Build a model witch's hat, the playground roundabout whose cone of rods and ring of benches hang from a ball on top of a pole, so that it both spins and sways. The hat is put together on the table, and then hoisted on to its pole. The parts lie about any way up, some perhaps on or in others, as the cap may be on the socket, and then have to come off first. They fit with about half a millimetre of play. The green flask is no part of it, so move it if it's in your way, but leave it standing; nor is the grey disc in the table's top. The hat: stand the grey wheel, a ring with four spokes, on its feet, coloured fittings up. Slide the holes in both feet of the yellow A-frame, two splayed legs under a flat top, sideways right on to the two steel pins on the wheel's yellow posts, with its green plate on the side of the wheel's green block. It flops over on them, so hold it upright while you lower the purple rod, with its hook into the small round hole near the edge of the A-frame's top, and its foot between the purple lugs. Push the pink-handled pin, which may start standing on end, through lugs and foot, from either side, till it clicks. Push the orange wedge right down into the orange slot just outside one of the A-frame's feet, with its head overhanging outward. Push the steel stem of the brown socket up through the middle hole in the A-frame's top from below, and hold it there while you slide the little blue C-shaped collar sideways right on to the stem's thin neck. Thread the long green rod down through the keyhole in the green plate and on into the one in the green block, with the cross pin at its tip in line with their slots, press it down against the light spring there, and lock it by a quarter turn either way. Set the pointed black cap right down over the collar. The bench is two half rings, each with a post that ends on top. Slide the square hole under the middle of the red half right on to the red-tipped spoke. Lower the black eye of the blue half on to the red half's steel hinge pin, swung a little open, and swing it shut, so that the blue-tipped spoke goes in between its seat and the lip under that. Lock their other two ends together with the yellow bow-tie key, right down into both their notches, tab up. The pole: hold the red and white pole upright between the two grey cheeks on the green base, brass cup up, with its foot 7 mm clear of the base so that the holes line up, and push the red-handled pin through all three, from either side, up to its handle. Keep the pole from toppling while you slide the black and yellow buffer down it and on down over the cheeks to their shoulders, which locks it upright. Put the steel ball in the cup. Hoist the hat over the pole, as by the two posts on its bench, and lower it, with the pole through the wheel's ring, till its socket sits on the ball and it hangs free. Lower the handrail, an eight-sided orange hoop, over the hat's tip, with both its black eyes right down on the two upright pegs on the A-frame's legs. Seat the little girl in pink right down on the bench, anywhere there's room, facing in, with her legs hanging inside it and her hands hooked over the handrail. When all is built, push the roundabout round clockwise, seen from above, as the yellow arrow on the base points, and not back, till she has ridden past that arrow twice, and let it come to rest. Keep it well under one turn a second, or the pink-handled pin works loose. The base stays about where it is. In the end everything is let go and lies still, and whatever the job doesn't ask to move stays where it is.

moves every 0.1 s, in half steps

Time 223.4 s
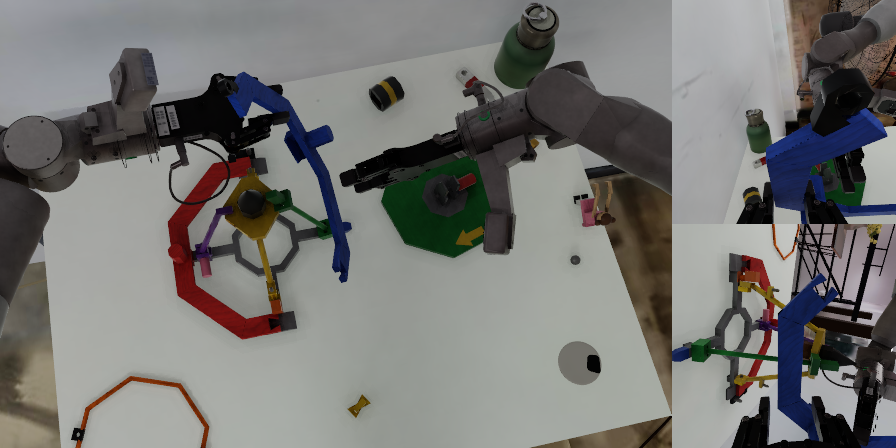C571 R506699329411540479464409480040e614648288 L486679346595512528527509404026e410651249

hold
R487506495
R477512494498500500500
R478514490
R483514495
R486512497
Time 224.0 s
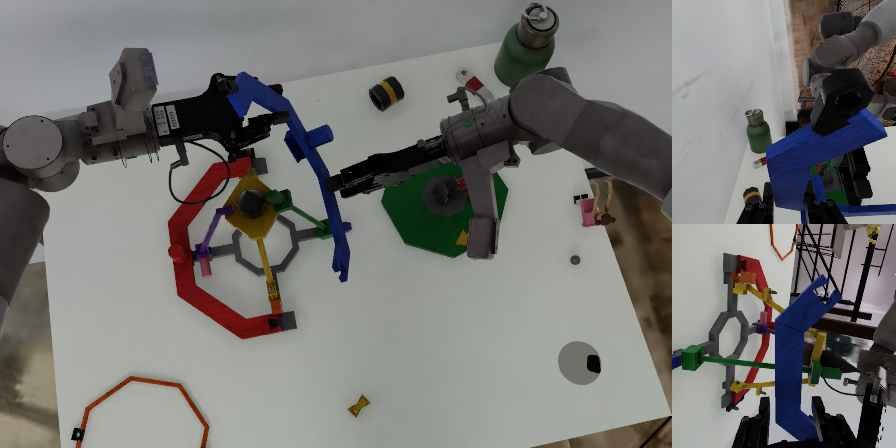C571 R501701328411539479464409481040e612649289 L486679346595512528527509404026e410651249

R488510498
R492510498e493490507
R492510500498502500493e493488507
R490508500500502498493
R494504501500500498495
